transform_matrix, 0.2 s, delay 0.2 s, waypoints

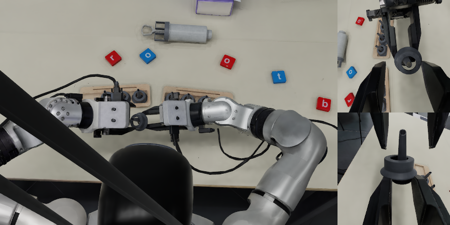R 266 45 129, -4 94 -34, 94 15 30, 20. L 256 71 165, 27 -71 -65, -93 -3 -36, 40. Camera -77 -31 955, 40 3 -91, 7 -100 0
right matrix: -0.335 0.941 -0.042 0.266 0.306 0.151 0.940 0.045 0.891 0.302 -0.339 0.129; gripper: 0.020
left matrix: -0.229 -0.934 0.273 0.256 -0.708 -0.033 -0.706 0.071 0.668 -0.355 -0.654 0.165; gripper: 0.040

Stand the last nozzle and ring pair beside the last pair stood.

right matrix: -0.343 0.938 -0.044 0.266 0.300 0.154 0.942 0.045 0.890 0.310 -0.334 0.129; gripper: 0.010
left matrix: -0.227 -0.937 0.264 0.253 -0.695 -0.034 -0.718 0.068 0.682 -0.347 -0.644 0.167; gripper: 0.039
